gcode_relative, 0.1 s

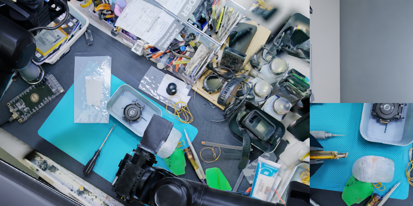R 182 -65 55, 0 0 -100, 3 -100 0, 14. L 558 228 230, 94 -15 -30, -15 -99 2, 107. Camera 214 -90 1010, 14 8 -99, 49 -87 0

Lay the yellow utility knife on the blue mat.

T1 G91 G1 X-1.9 Y1.2 Z-9.8 A0.0 B0.0 C0.0 S0.0
